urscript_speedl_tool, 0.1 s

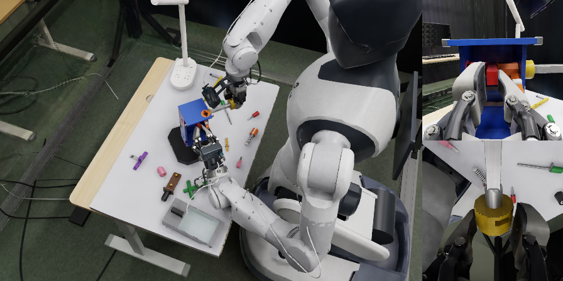R 86 1014 809, -1 100 0, -41 0 91, 40. L -38 1015 705, -35 -50 79, 92 0 40, 12. Camera 1244, 0 84 54, 100 0 0

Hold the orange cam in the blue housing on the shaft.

speedl(in_tool([0.014, -0.001, -0.004, 0.00, 0.00, 0.00]), a=5) # right
rq_move(183) # right
speedl(in_tool([0.000, 0.000, 0.000, 0.00, 0.00, 0.00]), a=5) # left
rq_move(240) # left
